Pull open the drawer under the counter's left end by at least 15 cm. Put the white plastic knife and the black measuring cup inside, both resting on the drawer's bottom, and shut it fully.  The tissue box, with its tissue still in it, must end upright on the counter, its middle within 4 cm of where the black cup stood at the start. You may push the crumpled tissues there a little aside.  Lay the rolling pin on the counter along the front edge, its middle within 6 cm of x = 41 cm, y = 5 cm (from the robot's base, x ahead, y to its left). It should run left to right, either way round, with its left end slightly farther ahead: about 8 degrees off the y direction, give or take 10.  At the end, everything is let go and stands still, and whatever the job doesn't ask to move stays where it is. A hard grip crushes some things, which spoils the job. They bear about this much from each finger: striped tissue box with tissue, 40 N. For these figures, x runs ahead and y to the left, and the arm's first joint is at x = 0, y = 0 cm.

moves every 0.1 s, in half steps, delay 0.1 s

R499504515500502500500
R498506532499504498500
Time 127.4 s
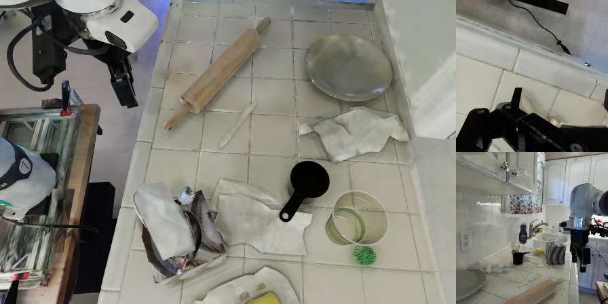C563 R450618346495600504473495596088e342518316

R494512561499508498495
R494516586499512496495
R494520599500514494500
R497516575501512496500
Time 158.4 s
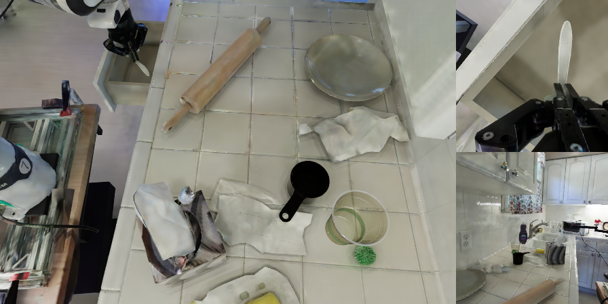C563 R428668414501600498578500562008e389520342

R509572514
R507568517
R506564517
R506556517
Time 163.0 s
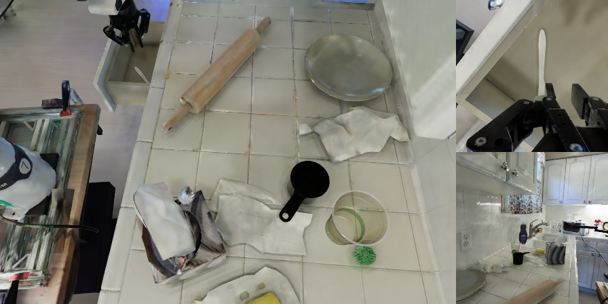C563 R431656419501600501579499561026e384518339

R530386417494484496500
R542404396492480496500
R547430392492480496500
R543446398493482498500
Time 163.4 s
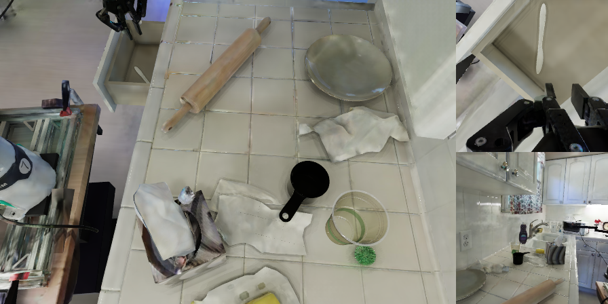C563 R437639409506600498575497566026e369514330

R536456409493482498500
R521468430496484499500
R524470431495484497500
R531468427493482498500
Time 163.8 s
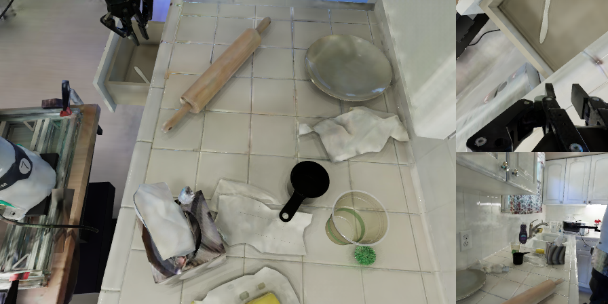C563 R445632397509600496570496571026e362514325

R539466418492482496500
R532472431493484498500
R537474431493484498500
R540476430491484497500
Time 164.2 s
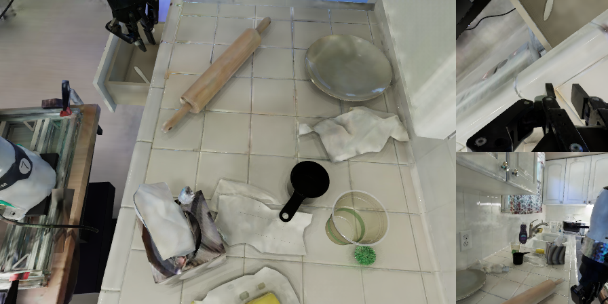C563 R452628387513599495565495576026e358514322

R549476425491482497500
R537482440493486498500
R542484440493486498500
R548486440493484498500
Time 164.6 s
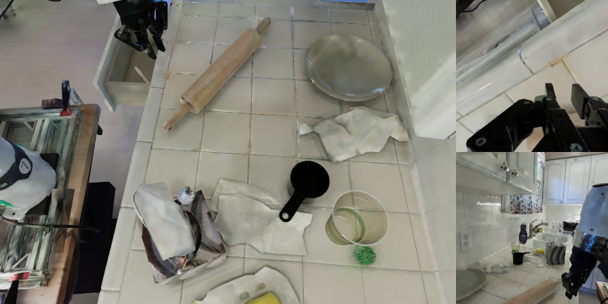C563 R460625378516598493560496580026e357514321

R561486434493484498500
R553488449495486497500
R560490453497486497505
R567492455497484497505
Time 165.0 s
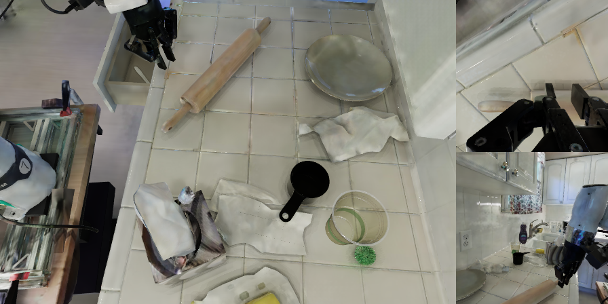C563 R466623369518598491557497582026e358514320

R578494449497482497500
R569498459495486497500
R572500458495486497500
R576502456495484497500
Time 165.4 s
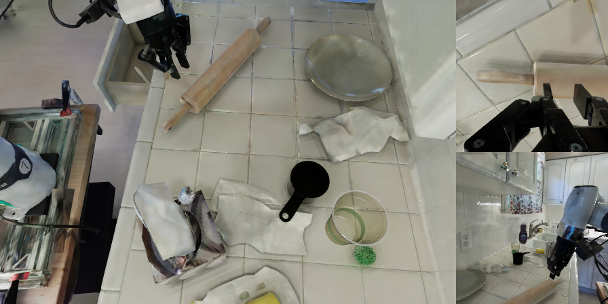C563 R475622362522597491552497585031e360514320

R585500451495484497500
R572502458496486499500
R576502456496486499500
R580502455495484497500
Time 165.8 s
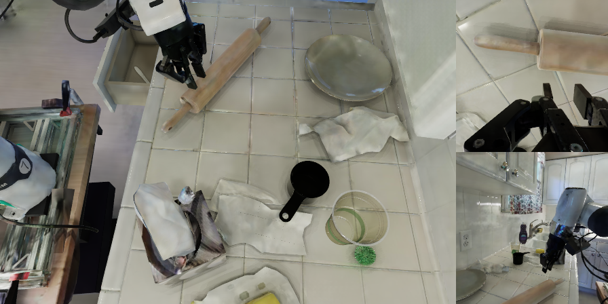C563 R484621354524596490547497588031e365514321

R586500449495484497500
R574502457495486497500
R576502454496486499505
R579502453495486497505
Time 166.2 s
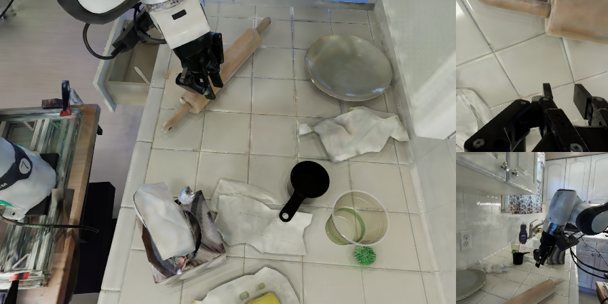C563 R494621347527596489543498590031e371514321

R588502448495484497505
R576504456495486497500
R578506454496488499500
R581508453496488499500
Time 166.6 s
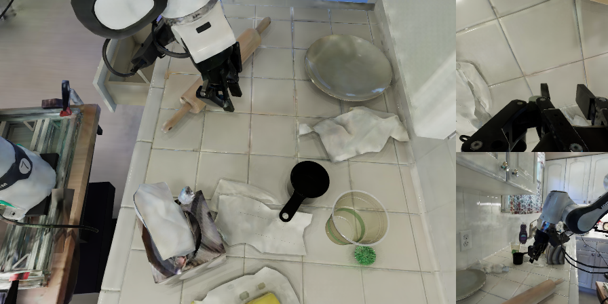C563 R504620340530595489538498592036e377514321

R588508446496488499500
R576510456497490499500
R578514456497490499500
R582516455498490501500
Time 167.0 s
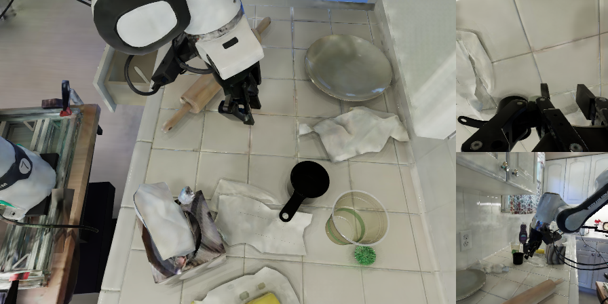C563 R513620332532594489535499594036e384515321

R588516448498492501500
R577516458501494502500
R579520460
R576520463503494501500
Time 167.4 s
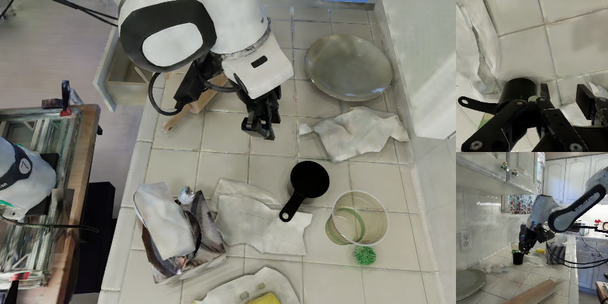C563 R523621324533594488534501594036e392517321

R574520463
R569520467
R560518472
R553516481
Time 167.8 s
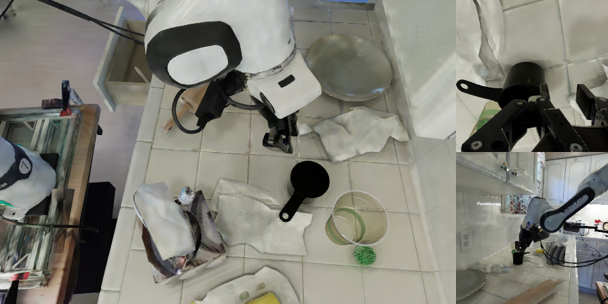C563 R531623318533594488533501594036e399520321

R544514486
R539512490
R532512490
R530512490
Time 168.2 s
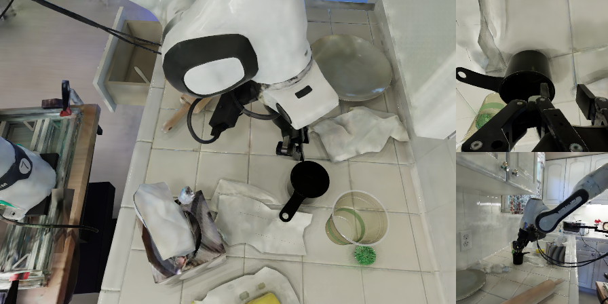C563 R536624315533594488533501594036e404522321

R529512491
R527512491
R523510495
R518510498
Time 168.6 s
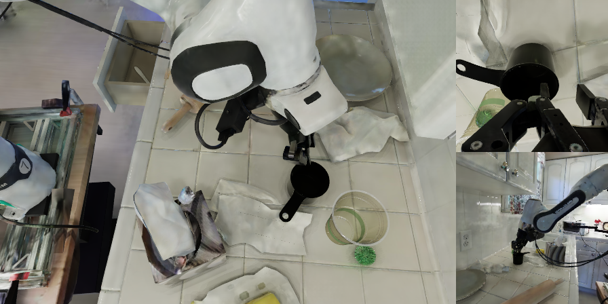C563 R538624313533593488533501594036e406523320

R513508500
R511508503
R509508503
R507508502
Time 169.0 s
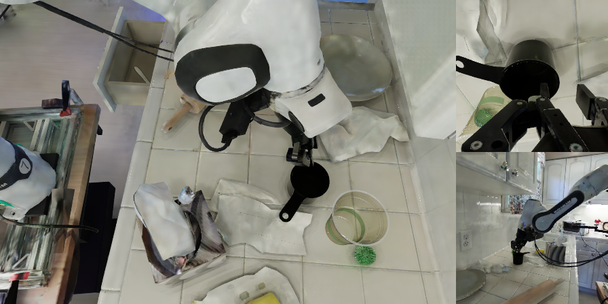C563 R540625313533594488532500595036e407523320

R504506501
hold
hold
R496498501
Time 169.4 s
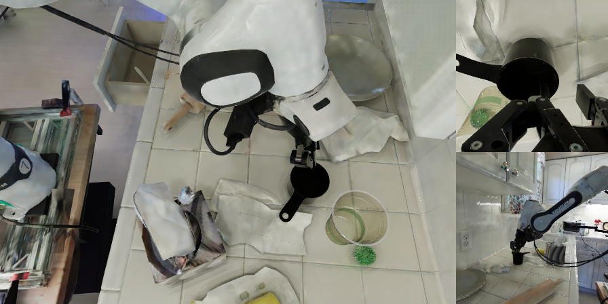C563 R541626313533594489531500595036e409524320

R496498501
R496498501
R497498503
R497498503
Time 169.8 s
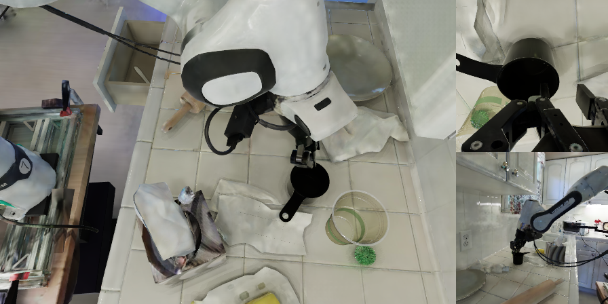C563 R541626313532594489531500595036e409524320

R496498501
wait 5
R504514499500506500500
R509530495500510500500
R515550493500512500500
R522566491500510500500
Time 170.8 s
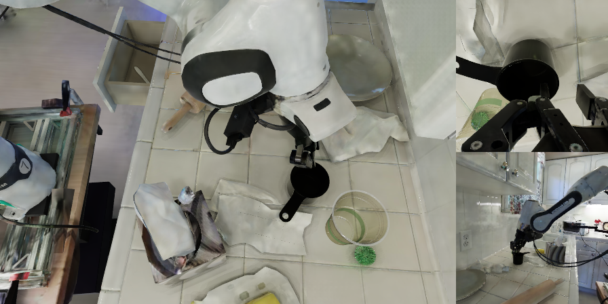C563 R540627313532594489533500594036e409524320

R526562489497506499500
R532552490497504497500
R530532490496504495500
R529518491498504494500
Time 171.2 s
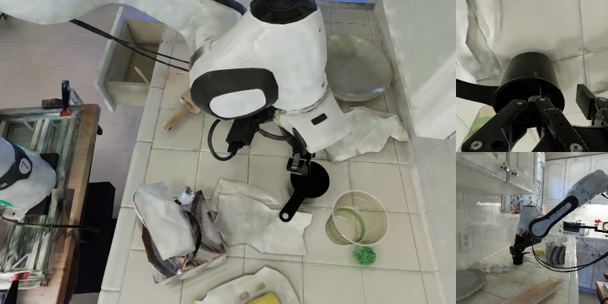C563 R541635312529595489535500594036e413527320

R524508490498502492500
R522504491498502492500
R520506491498502494500
R519506494496502495500
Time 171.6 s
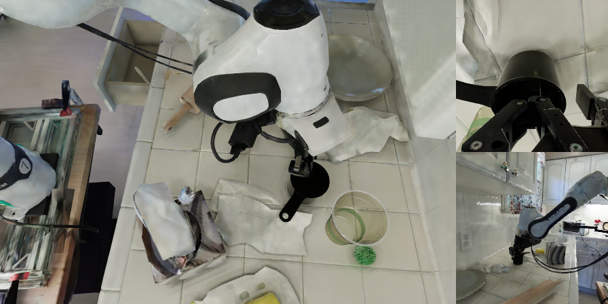C563 R542635312530595489535500594036e414528320

R517506494496502495463
R513506496497502497463
R508504499497500499466
R503502501497500499475
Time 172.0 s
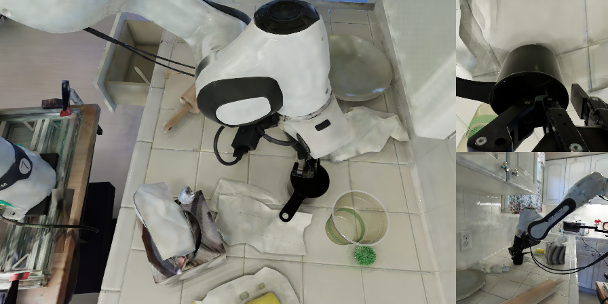C563 R544636311531594488536499593020e415528320

R501498502498500501485
R498498501500500500492
R498498501500500500492
R497498499500500500492
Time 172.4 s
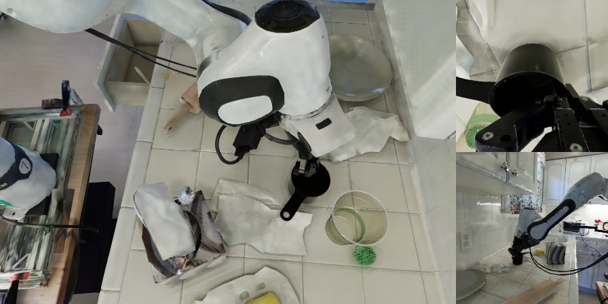C563 R544636311532594488536500593008e416528321

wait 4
R488482502
R480466502
R467442502
R454426502
R453442503
R456462502
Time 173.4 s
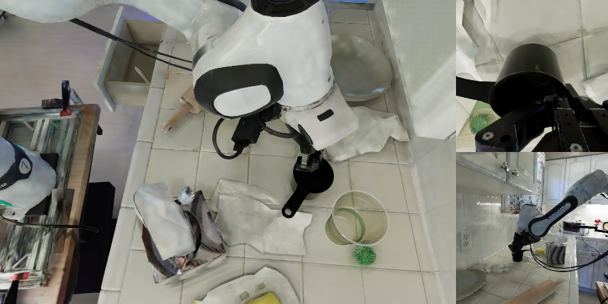C563 R544628311534593488536499593008e412526321

R463486502
R471500501500498506492
R475506500500498506492
R477504499
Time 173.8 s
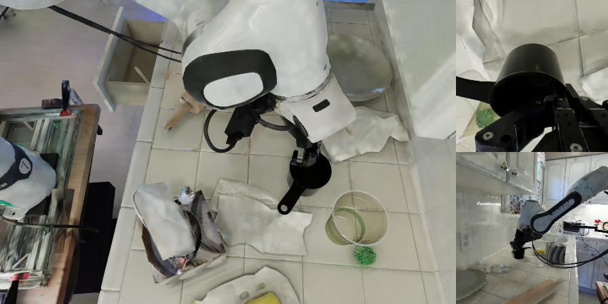C563 R542626312534593488537499593008e409524320

R481500500
R485496501
R492494501
R496496501
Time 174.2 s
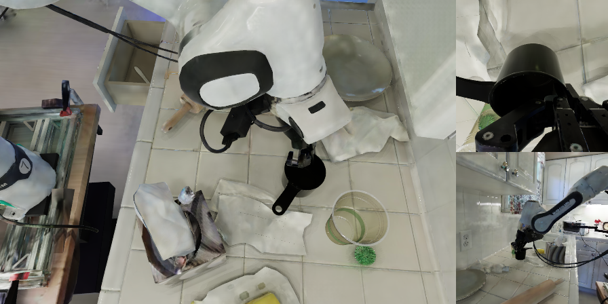C563 R539627311532594488536500593008e408524320

hold
hold
hold
R503502501
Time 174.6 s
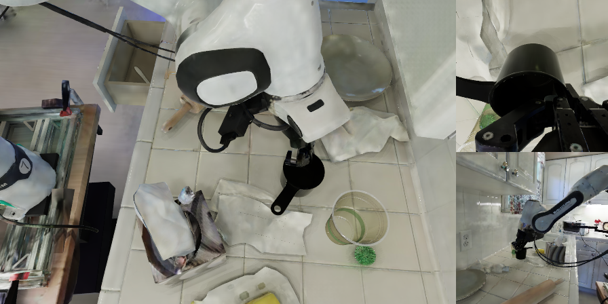C563 R539626311531594488536500593008e407523320

R503502501
R503502501
R503502501
R503502501
R503502501
R503502501
R493498511
R481494521
R460486538500496500492
R439476553500494500492
R426470558499494498492
R416464559499494498492
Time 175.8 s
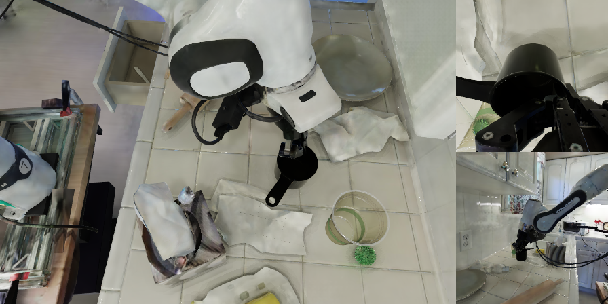C563 R535626317531594489533500594008e404522321

R411464556499494498492
R410466554499494496492
R428472538
R430474537497498497492
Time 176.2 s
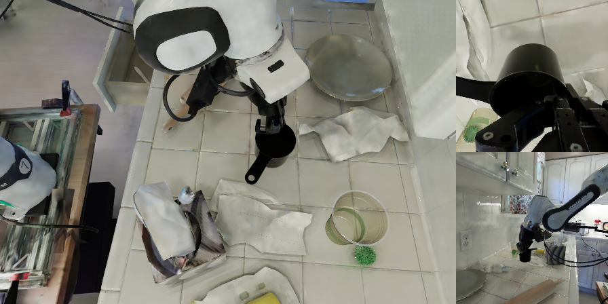C563 R524621327532595492528499596008e394518322

R429474542497496497492
R423472548
R436476537497498499492
R433476539497498499492
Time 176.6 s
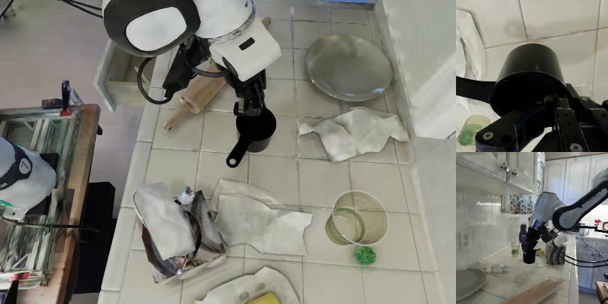C563 R515619334532594493525499597008e385515322

R429476540497496499492
R423476548497496497492
R436480537
R433480539497498497492
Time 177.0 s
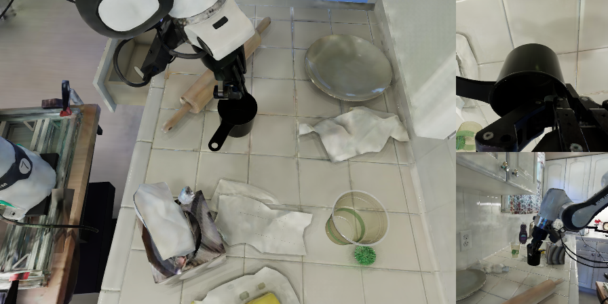C563 R506617341532594494521499598008e377514321

R431482539
R425482547495498497492
R438484537
R436486537497498497492
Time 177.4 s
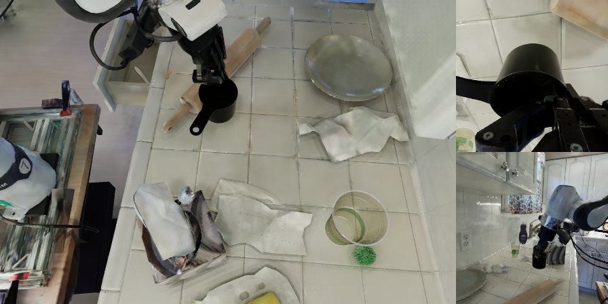C563 R497615349532595495519499598008e369514321

R435488538
R426488545497498497492
R440488536
R437488539497498497492
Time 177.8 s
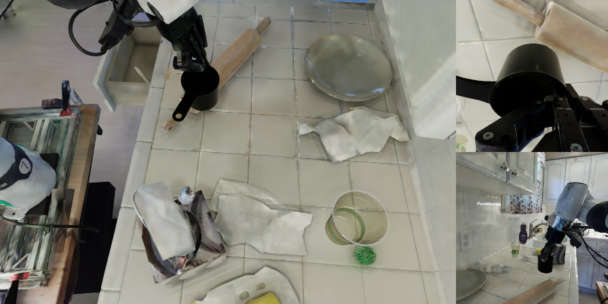C563 R487615356532594495516500599008e362514320

R434488542
R428488551499498498492
R441488540
R438488543
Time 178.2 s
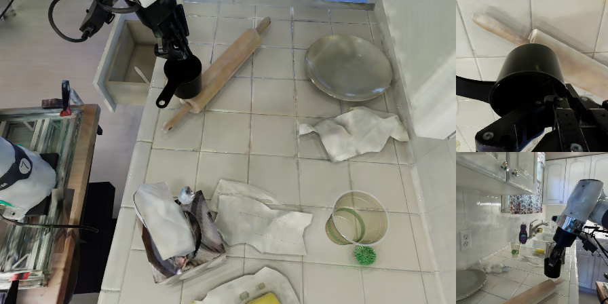C563 R478614364533594495512501599008e355515319

R434490544501500497492
R427490553
R440490543
R441490544501500497492
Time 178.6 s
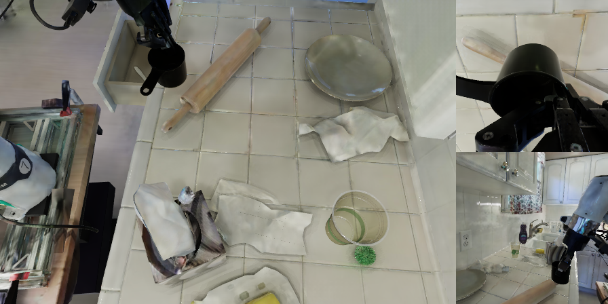C563 R469614371533594496510501599008e350516317

R440494549
R433496560501500497492
R448496546
R451500550501500497492
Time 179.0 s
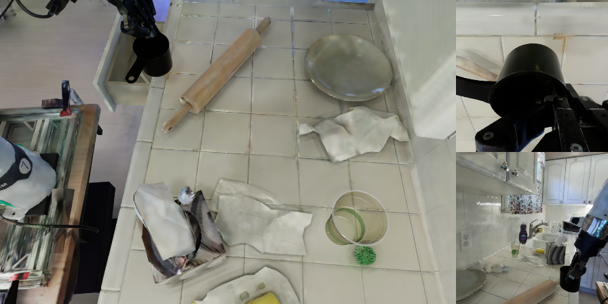C563 R459614380533594497507501600008e345517316

R453504555
R448508567
R449516577
R453522582502502499492
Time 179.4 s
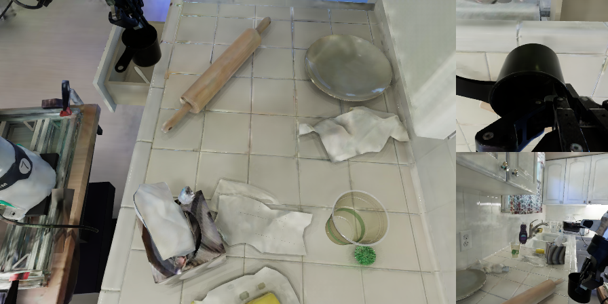C563 R453616387534594497506501600008e344517316

R459528587
R476520569
R485520578
R489524588
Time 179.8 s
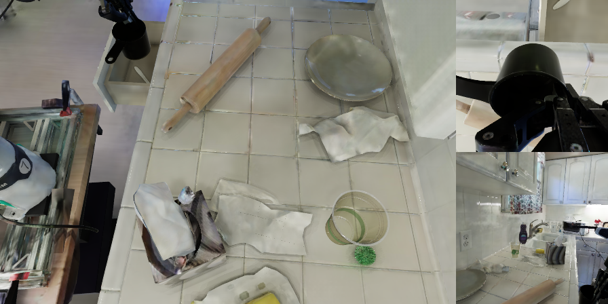C563 R445620396534594496506502600008e345517318

R486530599
R494524584
R498526585
R501526588
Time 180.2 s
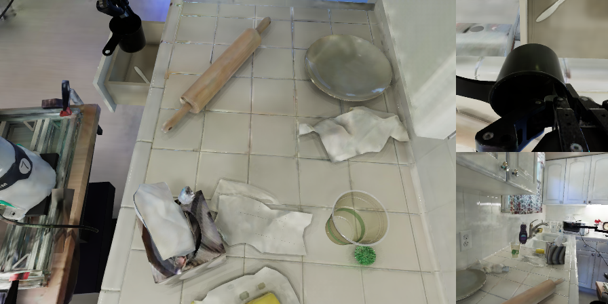C563 R440624406533594497506501600008e350516323

R498530597
R500524584
R499528589
R499530593
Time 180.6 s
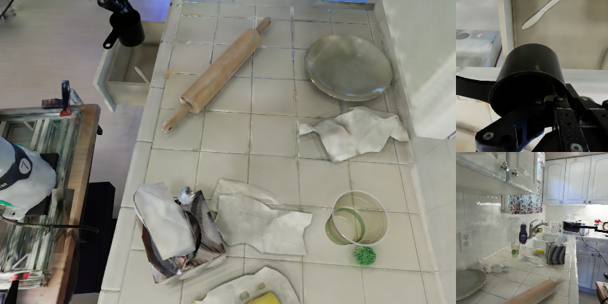C563 R437629416533594496506502600008e357515329

R493536601
R496528585
R496538583504502501492
R499548582
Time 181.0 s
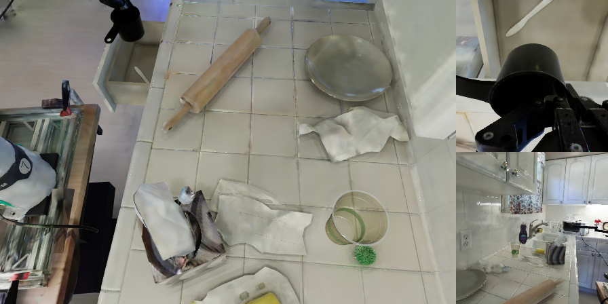C563 R434634426534594496505502600008e367515334

R497554583
R499570576505504503492
R503580568505506503492
R505584559503506503492
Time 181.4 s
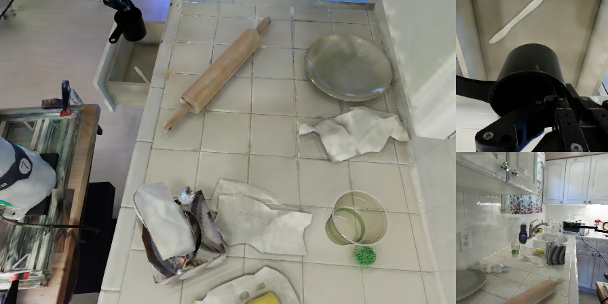C563 R433642434536593497505502600008e380517340

R505592553503504503492
R507596546503504503492
R511598541
R511576534504504501492
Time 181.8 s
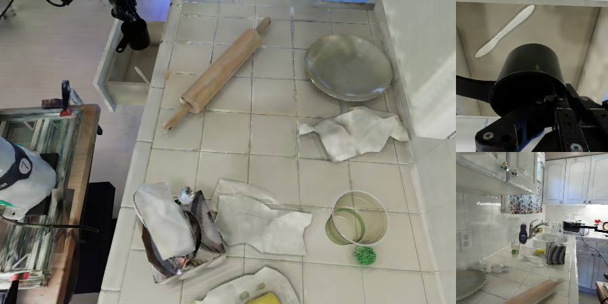C563 R432655438534594496505502600008e394523346

R511574534504504501492
R512570536506504498492
R512568536506504498492
R509564535506502498492
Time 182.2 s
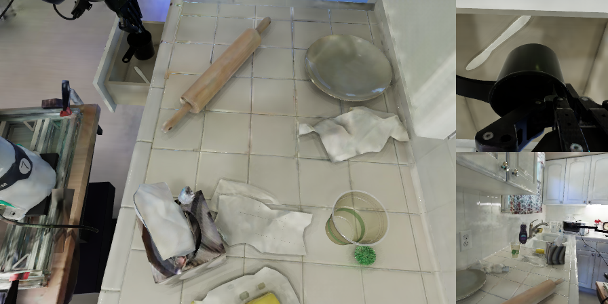C563 R433666439534594495506503600008e402528352

R509556533506502500492
R508536531508502499492
R507530529508502499492
R509524529508502498492
